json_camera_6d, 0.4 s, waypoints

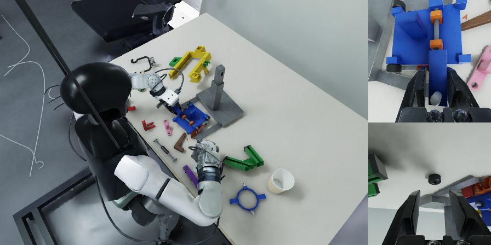R 104 89 859, 27 -3 96, -90 -37 24, 36. L -28 -45 940, 57 65 50, -68 71 -16, 21. Camera 824, 0 -52 -85
{"right": {"position": [0.104, 0.089, 0.859], "rotation": [-0.352, 0.927, 0.128, -0.896, -0.373, 0.240], "gripper": 0.036}, "left": {"position": [-0.028, -0.045, 0.940], "rotation": [0.463, 0.251, -0.850, -0.681, 0.714, -0.161], "gripper": 0.021}}

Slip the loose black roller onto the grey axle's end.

{"right": {"position": [0.112, 0.087, 0.892], "rotation": [-0.353, 0.926, 0.132, -0.896, -0.375, 0.236], "gripper": 0.036}, "left": {"position": [-0.028, -0.045, 0.940], "rotation": [0.462, 0.251, -0.851, -0.682, 0.713, -0.160], "gripper": 0.000}}
